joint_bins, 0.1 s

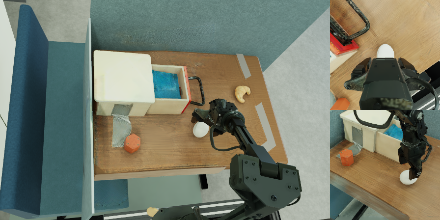R joints -14 7 33 -6 39 28, 287 -86 65, 13 -11 -99, -62 -78 0, 56. Camera -6 251 788, 41 -27 -87, -10 -96 25

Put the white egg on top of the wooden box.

128 129 128 128 127 128 255
